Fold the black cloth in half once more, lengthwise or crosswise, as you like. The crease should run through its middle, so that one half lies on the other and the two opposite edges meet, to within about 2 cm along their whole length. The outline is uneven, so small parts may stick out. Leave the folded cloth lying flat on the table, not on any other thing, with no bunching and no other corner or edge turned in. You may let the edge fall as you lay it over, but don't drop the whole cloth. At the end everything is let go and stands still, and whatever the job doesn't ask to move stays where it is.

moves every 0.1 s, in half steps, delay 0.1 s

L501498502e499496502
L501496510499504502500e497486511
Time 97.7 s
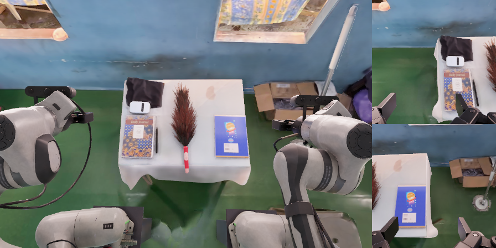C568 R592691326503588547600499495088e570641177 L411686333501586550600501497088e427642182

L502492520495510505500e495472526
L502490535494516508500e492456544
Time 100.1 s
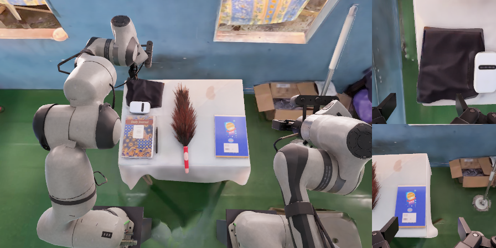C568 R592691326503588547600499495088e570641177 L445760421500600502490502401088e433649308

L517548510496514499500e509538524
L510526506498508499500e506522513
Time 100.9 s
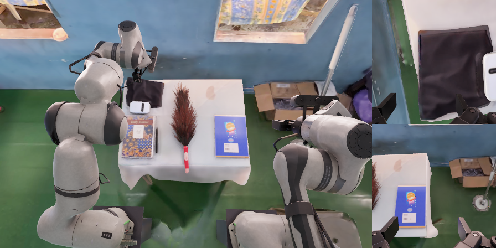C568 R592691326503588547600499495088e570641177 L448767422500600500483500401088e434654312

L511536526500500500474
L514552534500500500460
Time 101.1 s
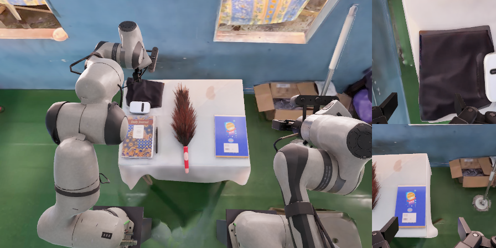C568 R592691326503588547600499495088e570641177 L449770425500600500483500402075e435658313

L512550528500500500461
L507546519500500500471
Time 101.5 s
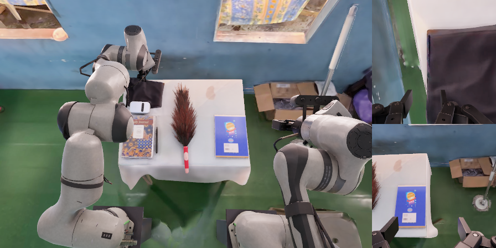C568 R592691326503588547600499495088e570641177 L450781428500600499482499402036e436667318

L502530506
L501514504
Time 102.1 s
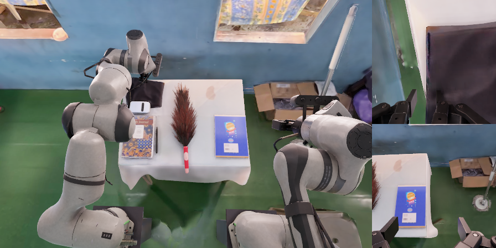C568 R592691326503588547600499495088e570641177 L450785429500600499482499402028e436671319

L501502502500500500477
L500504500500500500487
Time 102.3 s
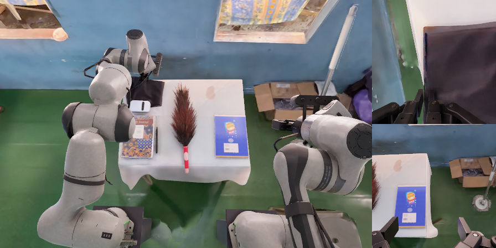C568 R592691326503588547600499495088e570641177 L450785429500600500482500402011e436671319

L500504500500500500491
L500502500500500500491
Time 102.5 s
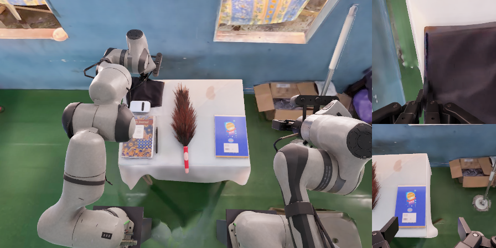C568 R592691326503588547600499495088e570641177 L450785429500600500482499402009e436671319

L500502500500500500491
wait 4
L500478494506500498491
L499454490512500499491
L494424473518500497491
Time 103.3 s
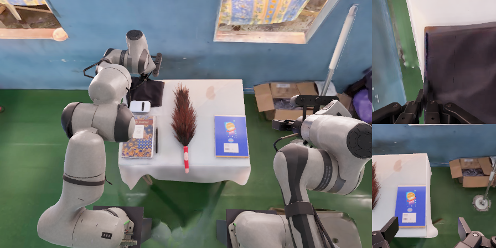C568 R592691326503588547600499495088e570641177 L451784429500600502482502402009e436668318

L492414457518500497491
L488420443518500497491
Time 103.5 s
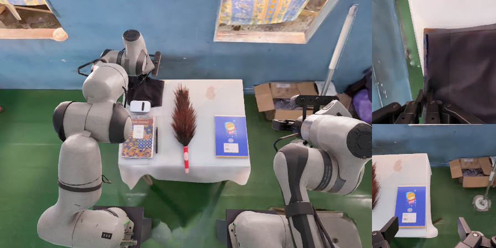C568 R592691326503588547600499495088e570641177 L450775426501600509482509402009e435657313

L488426435516500498491
L486432429512500497491
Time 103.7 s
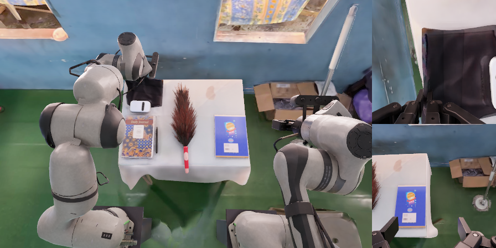C568 R592691326503588547600499495088e570641177 L449765419503599516482517403009e434644304

L485434425510500497491
L486442437
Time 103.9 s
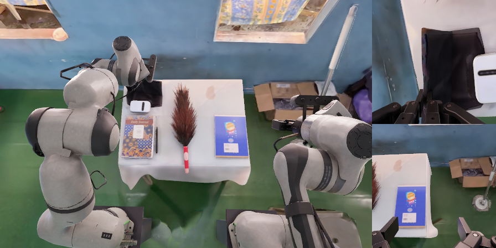C568 R592691326503588547600499495088e570641177 L448760413503598519482519403009e433638298

L490448449
L495450476
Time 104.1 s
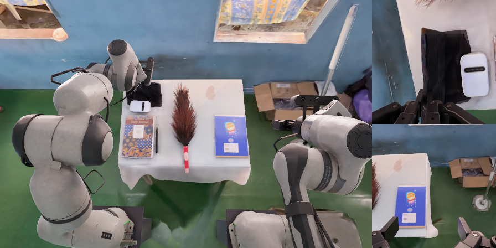C568 R592691326503588547600499495088e570641177 L447754407504598521482521404009e431632292

L495452491
L498458509
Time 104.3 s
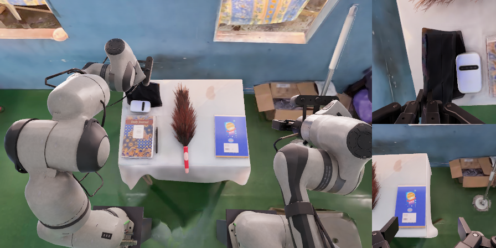C568 R592691326503588547600499495088e570641177 L447748405504598521482521404009e431629288

L501466518
L502482514
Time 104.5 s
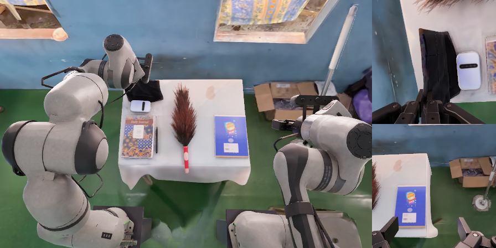C568 R592691326503588547600499495088e570641177 L447745407504598521482521404009e431628287

L499494504
L497498497
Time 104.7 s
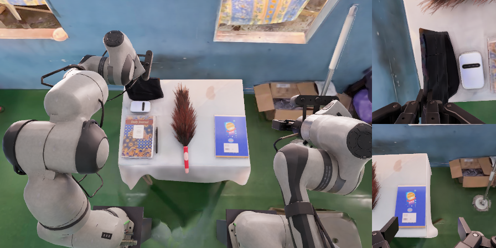C568 R592691326503588547600499495088e570641177 L447744408504598520482521404009e431629288

L496496499
L498494499
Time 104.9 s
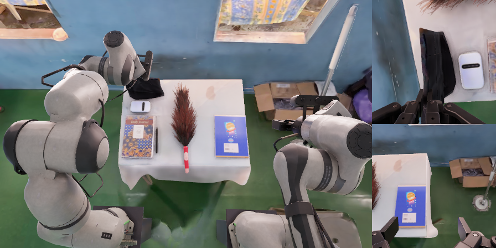C568 R592691326503588547600499495088e570641177 L447745408504598520482521404009e431629288

L498494499
L499496498
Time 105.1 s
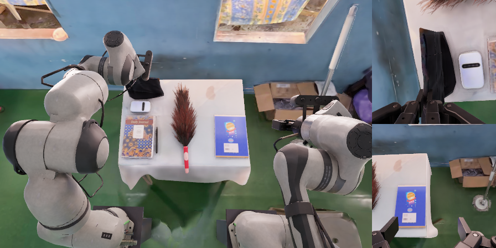C568 R592691326503588547600499495088e570641177 L447744408504598521482521404009e431629288

hold
hold
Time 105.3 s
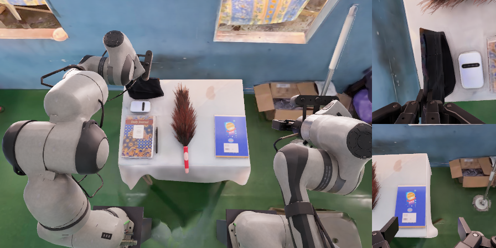C568 R592691326503588547600499495088e570641177 L447744408504598520483521404009e431628287

hold
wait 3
L506512527500492500491
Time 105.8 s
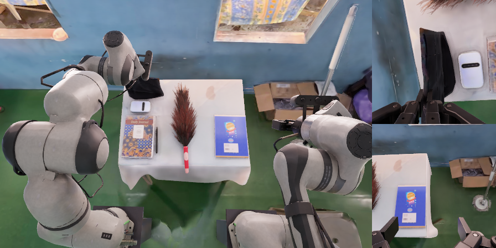C568 R592691326503588547600499495088e570641177 L447744408504598520483521404009e431629288

L511524553500486500491
L512544565499486502491
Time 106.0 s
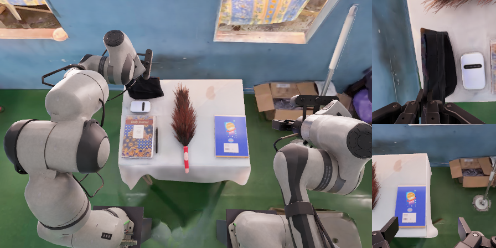C568 R592691326503588547600499495088e570641177 L448746413503598521488521403009e432632291

L506552557499486502491
L501536539500490500491
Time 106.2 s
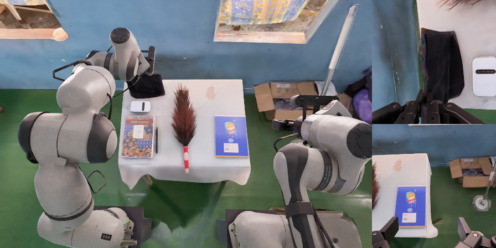C568 R592691326503588547600499495088e570641177 L449750417502598521492521403009e433636296

L499540519500494500491
L499550502500494500491
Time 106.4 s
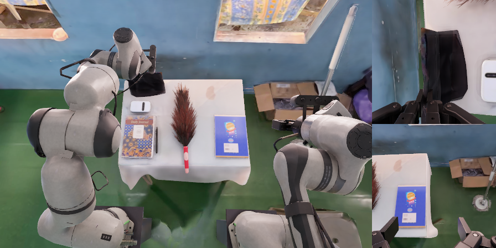C568 R592691326503588547600499495088e570641177 L449755421501598521495521402009e435640300

L497556476504496499491
L498550455508500500491
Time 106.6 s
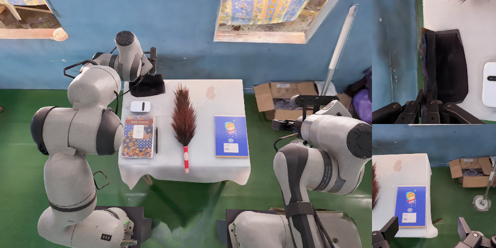C568 R592691326503588547600499495088e570641177 L449762420500598521497521402009e435641301

L498526457506500500491
L499524459
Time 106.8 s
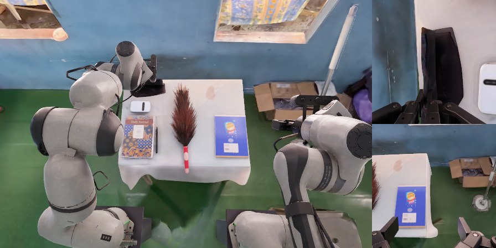C568 R592691326503588547600499495088e570641177 L448765415501597524497524403009e435640300

L498532457502500499491
L496542447
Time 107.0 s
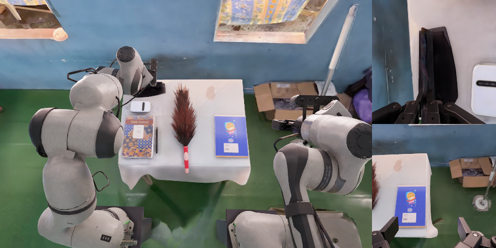C568 R592691326503588547600499495088e570641177 L448768410501597524497524403009e436639299

L498536455
L502526470
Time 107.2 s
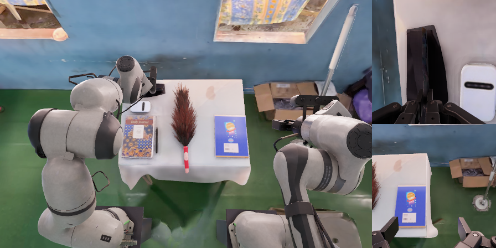C568 R592691326503588547600499495088e570641177 L448773405501597525497525403009e436638298

L502522479
L499520482
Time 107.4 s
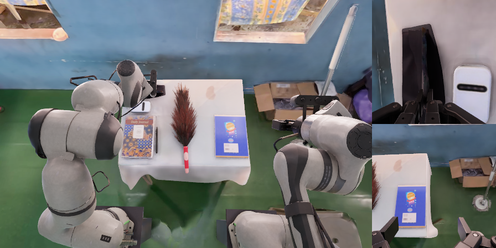C568 R592691326503588547600499495088e570641177 L448774403501597525497525403009e436638298

L499516488
L500514492
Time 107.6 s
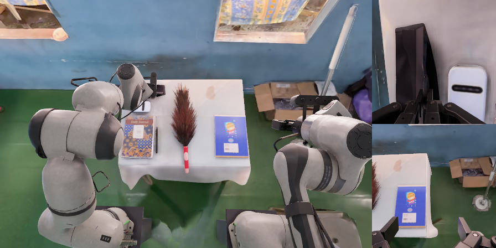C568 R592691326503588547600499495088e570641177 L448776401501597525497525403009e436638298

L502514493
L502516493
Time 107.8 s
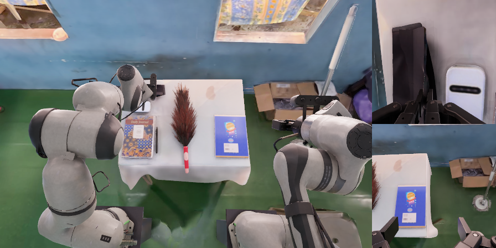C568 R592691326503588547600499495088e570641177 L448777401501597525497525403009e436638299

L502516493
L500514494
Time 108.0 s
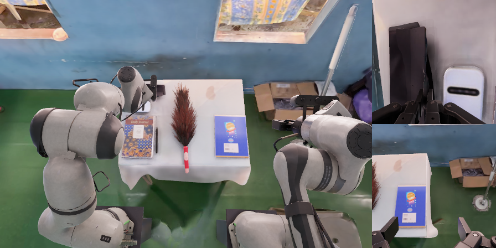C568 R592691326503588547600499495088e570641177 L448779400501597525497525403009e437639299

L501512496
L501506498
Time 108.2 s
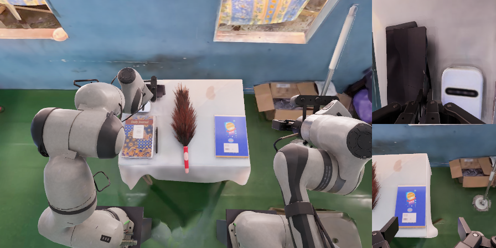C568 R592691326503588547600499495088e570641177 L448780399501597525497525403009e437639299

hold
hold
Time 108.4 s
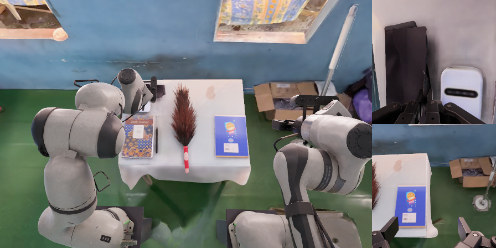C568 R592691326503588547600499495088e570641177 L448780399501597525497525403009e437639300

hold
L502500499502500499514
L502498499502500499512
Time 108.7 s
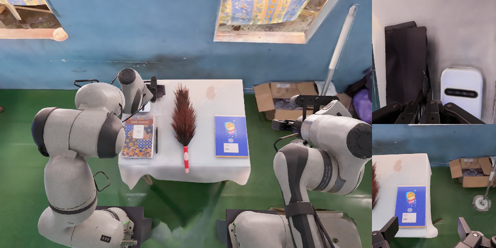C568 R592691326503588547600499495088e570641177 L448780399501597526497526403009e437639300

L499486498500500500522
L500474500500500500514
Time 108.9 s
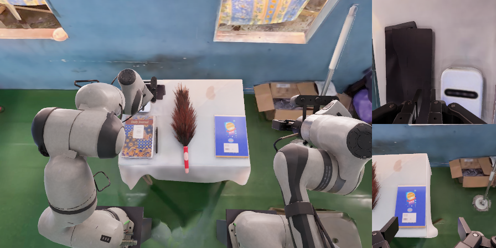C568 R592691326503588547600499495088e570641177 L448780399501597526497526403021e437639299

L493442498490500501532
L488424495482500501526
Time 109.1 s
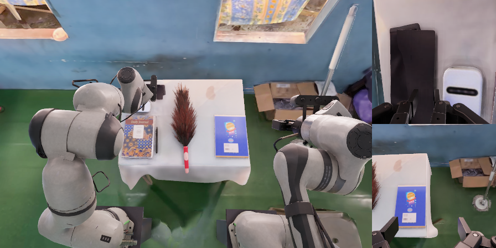C568 R592691326503588547600499495088e570641177 L448775399501597524497524403031e436636296

L479404500475500501540
L477406500473500501540
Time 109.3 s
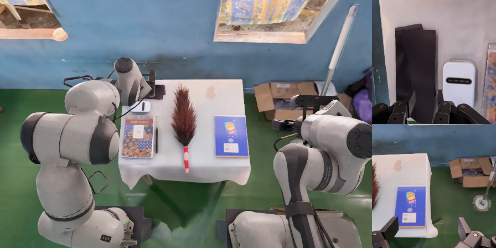C568 R592691326503588547600499495088e570641177 L446764399500599515497515401046e434633293

L473428501473502501540
L474440503477502500533
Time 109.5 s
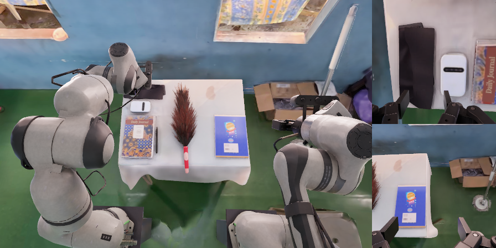C568 R592691326503588547600499495088e570641177 L443755399500600505497505400065e432631291

L486472502487500499523
L497496503496500499514
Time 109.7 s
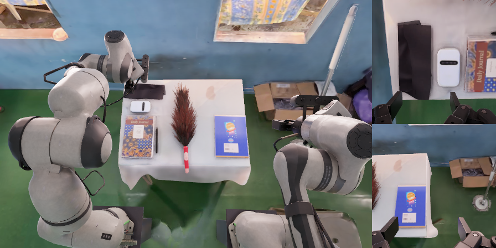C568 R592691326503588547600499495088e570641177 L440751399500600500497500400083e431631291

L506508500500500500505
L501504502
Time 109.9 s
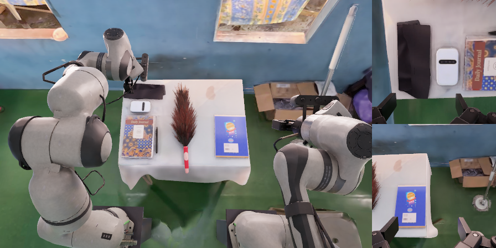C568 R592691326503588547600499495088e570641177 L441752399500600499497499400088e431631291

hold
hold
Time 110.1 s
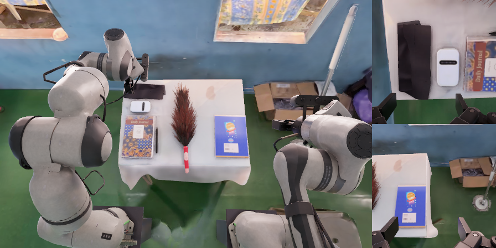C568 R592691326503588547600499495088e570641177 L441752399500600500497500400088e431631292

hold
hold
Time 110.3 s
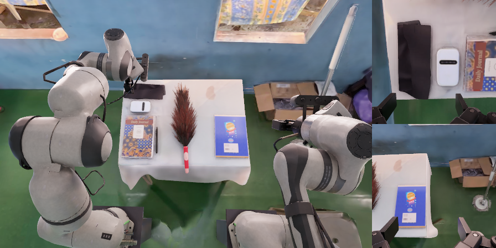C568 R592691326503588547600499495088e570641177 L441752399500600500497500400088e431631292

hold
hold
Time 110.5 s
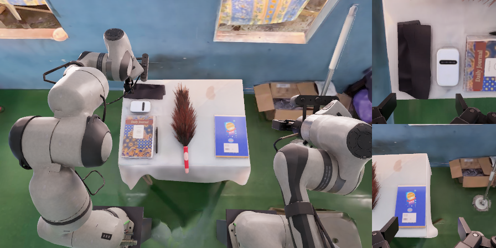C568 R592691326503588547600499495088e570641177 L441752399500600500497500400088e431631292

hold
hold
